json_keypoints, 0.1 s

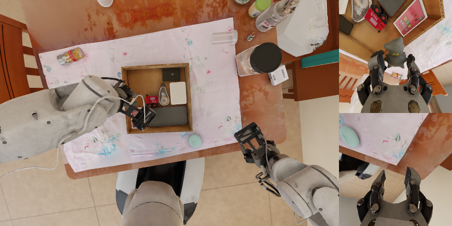R 316 -270 114, 12 12 -98, 71 -71 0, 54. L 384 195 110, -2 -3 -100, -88 47 1, 59. Camera 444 44 706, -13 -2 -99, 18 -98 0
{"right": {"points": [300.9, -284.3, 232.0, 289.7, -243.6, 113.8, 341.8, -295.5, 113.9]}, "left": {"points": [387.0, 198.4, 229.7, 349.7, 213.2, 110.0, 419.2, 176.5, 109.6]}}

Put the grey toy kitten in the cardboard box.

{"right": {"points": [300.8, -284.3, 231.9, 289.8, -243.7, 113.7, 341.5, -295.4, 113.7]}, "left": {"points": [408.0, 181.5, 230.4, 389.6, 189.6, 110.6, 420.0, 166.5, 110.5]}}
